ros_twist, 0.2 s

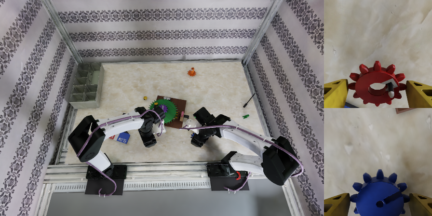R 161 -164 55, 13 23 -96, 87 -50 0, 60. L 160 98 56, 0 0 -100, -93 -38 0, 59. Camera -177 22 957, 50 0 -87, -2 -100 -1

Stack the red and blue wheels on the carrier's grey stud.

right_twist: {linear: {x: 0.000, y: 0.000, z: 0.000}, angular: {x: 0.00, y: 0.00, z: -0.01}}
right_gripper: {position: 0.047}
left_twist: {linear: {x: 0.042, y: -0.029, z: 0.075}, angular: {x: -0.08, y: -0.05, z: 0.68}}
left_gripper: {position: 0.047}
